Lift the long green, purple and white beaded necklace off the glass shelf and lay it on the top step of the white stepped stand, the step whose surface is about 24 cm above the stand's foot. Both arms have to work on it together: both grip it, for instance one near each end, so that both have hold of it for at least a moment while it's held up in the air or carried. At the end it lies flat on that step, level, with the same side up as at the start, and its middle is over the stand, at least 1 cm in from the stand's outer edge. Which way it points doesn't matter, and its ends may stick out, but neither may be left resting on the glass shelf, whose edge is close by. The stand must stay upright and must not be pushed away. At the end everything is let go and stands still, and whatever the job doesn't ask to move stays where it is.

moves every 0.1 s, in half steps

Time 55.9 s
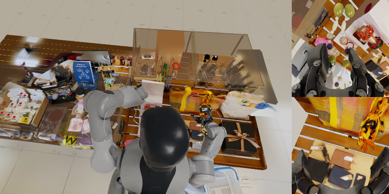C558 R612804407488558581599501513127e584800291 L481775407486595529581494559039e453661346

L514480527504492502490
L514480527502492500490
L518484525502492498490
L518484525502492498490e538500495
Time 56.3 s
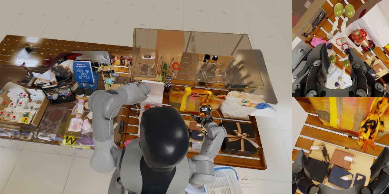C558 R612804407488558581599501513127e584800291 L484772412485595528576493565039e459661345

L514488519e539498491
L508484523504494502490
L510484525504492500490
L513482529504492500490
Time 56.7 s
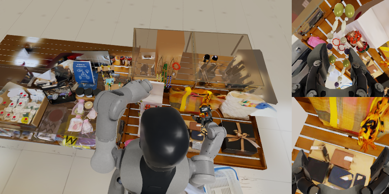C558 R612804407488558581599501513127e584800291 L486769416484595528572492568039e464661345

L510484527502492500490
L511482529502492500490e536506497
L512484527502492498490e540506495
L509482529504492500490
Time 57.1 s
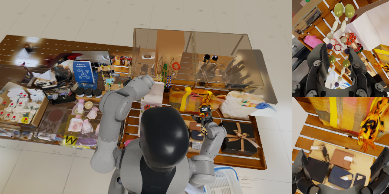C558 R612804407488558581599501513127e584800291 L488766420483595527568491573039e470663345

L508484525504494500490
L508486523502494500490
L508486521502494500490
L508486523502494500490
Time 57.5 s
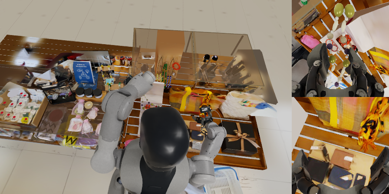C558 R612804407488558581599501513127e584800291 L490763424482594527564490576039e472664346

L508488521502494500490e520510502
L508490519502494500490e520508502
L504490518
L504490518502496500490
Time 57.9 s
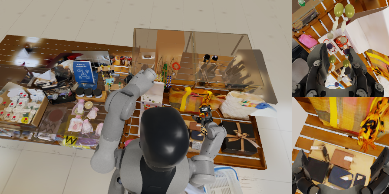C558 R612804407488558581599501513127e584800291 L490762427481594527562490578039e474666347

L505490516
L505492514502498500490
L505492512502498500490
L505494508
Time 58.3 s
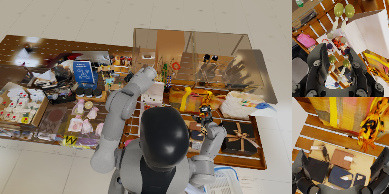C558 R612804407488558581599501513127e584800291 L491760430481594527560489580039e475667348

L505494508500498500490
L503496510
L503496510502498500490
L503494508e512504499
